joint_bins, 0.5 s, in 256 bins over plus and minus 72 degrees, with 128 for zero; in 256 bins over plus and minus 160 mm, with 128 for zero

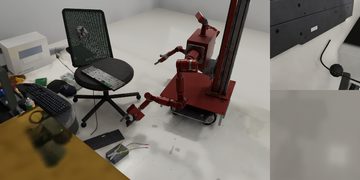R joints 111 -78 -85 -76 18 52 -9, 602 -399 200, 73 2 -68, 0 -100 -2, 94. L joints -78 -83 94 -97 -134 -61 14, 448 618 130, 48 65 -58, 34 48 81, 93. Torso joints 121. Base. Head 27 50. Camera -342 1899 1497, 39 -73 -56, -88 -47 0

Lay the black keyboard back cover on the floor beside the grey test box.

done
